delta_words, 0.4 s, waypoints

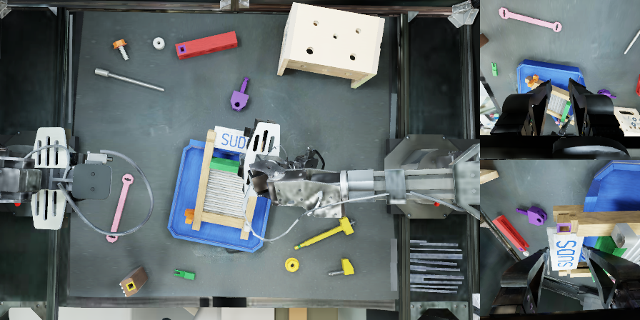R 27 736 71, -19 89 41, -18 37 -91, 48. L -250 609 1, 25 97 0, 1 -1 100, 20. Camera 859, 2 100 5, 100 -2 0

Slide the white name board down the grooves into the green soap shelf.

R right 0 tipnear 1 open 13 L right 0 tipaway 0 close 1
